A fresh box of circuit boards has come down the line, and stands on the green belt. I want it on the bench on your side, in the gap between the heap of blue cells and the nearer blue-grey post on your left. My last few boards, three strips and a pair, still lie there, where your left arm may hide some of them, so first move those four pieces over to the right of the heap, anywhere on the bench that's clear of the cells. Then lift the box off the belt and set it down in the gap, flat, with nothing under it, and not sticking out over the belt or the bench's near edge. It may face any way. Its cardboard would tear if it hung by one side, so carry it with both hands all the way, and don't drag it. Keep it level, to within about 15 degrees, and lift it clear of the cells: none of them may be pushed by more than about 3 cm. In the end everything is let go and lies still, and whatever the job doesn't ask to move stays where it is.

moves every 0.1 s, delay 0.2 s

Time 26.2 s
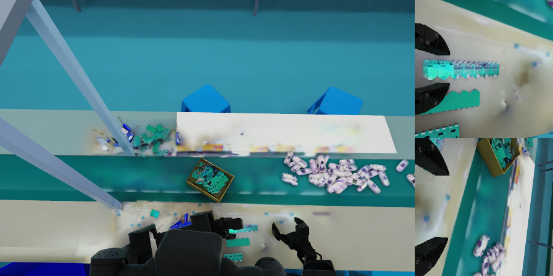C564 R598831298482565574597499524106e593735186 L539861288549587504508500400052e439770258

L470461504500477498500
L461465506499471498500
L453479505498468499500e485506441
L451489507499466499500
L447498505498465499500
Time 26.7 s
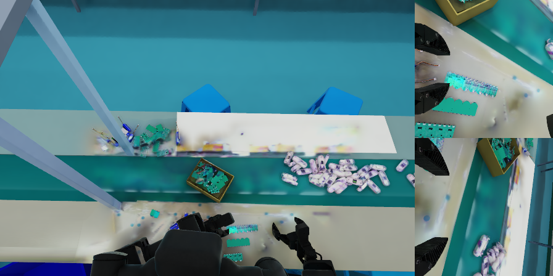C564 R598831298482565574597499524106e593735186 L524844293544587523544501410052e430773242

L448501504498464499500
L448501506499464499500
L447502505499464499500e513487455
L446502506499464500500e514487464
L446502508499465500500
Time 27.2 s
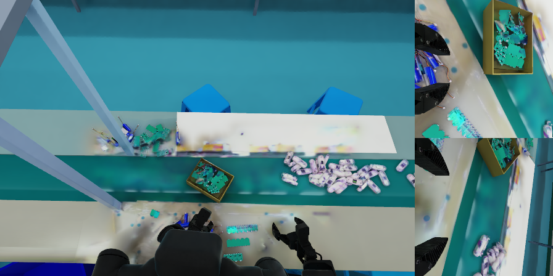C564 R598831298482565574597499524106e593735186 L498842298523586545589500454052e433770213

L447501507499465499500
L445502507499465500500
L445502508499465501500
L447502508500465500500
L448504509500466500500e493504509
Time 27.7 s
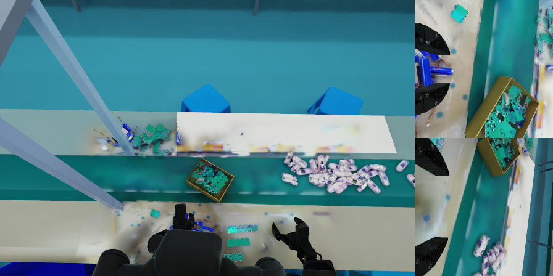C564 R598831298482565574597499524106e593735186 L471842302491587549598500518052e438766202

L448505509500466500500e493507515
L447511511500466501500
L448516511500466501500
L454518509500469500500e496510528
L459518509501473500500e494509529
